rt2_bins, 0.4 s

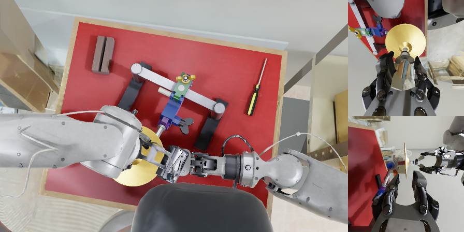R 247 35 214, -6 100 -1, 0 1 100, 35. L 251 131 280, 2 -4 -100, -95 30 -3, 48. Camera 179 26 1255, 16 2 -99, 13 -99 0

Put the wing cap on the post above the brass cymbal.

0 128 128 128 128 128 128 178 128 128 119 128 128 130 245
